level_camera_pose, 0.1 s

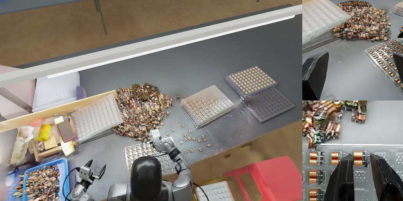R 23 1099 425, -13 86 49, 97 0 25, 20. L -298 952 243, 34 25 91, 94 -9 -33, 80. Camera 1133, -1 82 57, 100 1 0
R506775356487586549597500525020 L426738311534525591594491467080

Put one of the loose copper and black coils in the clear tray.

R506776356488587548597500524000
